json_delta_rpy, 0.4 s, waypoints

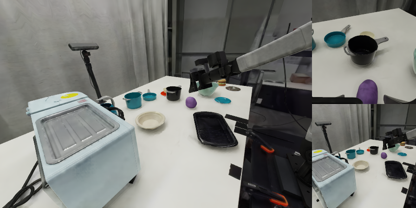R 438 -251 129, 78 -41 -48, -47 -88 0, 74. Camera 265 423 388, 50 -73 -46, -84 -54 -5

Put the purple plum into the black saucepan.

{"arm": {"position": {"x": -1.6, "y": -4.4, "z": -16.7}, "rotation": {"roll": 0.9, "pitch": 1.8, "yaw": -1.2}}}
